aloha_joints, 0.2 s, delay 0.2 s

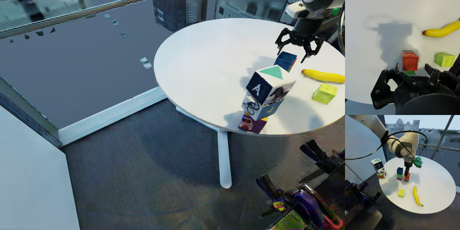R joints -32 36 5 -104 -4 139 -130, 572 -301 113, -1 0 -100, -96 -28 1, 88. Camera 275 413 539, 56 -27 -78, -50 -86 -6
[-0.565, 0.625, 0.087, -1.819, -0.077, 2.419, -2.275, 1.00]

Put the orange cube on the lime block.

[-0.564, 0.662, 0.084, -1.819, -0.080, 2.469, -2.274, 1.00]
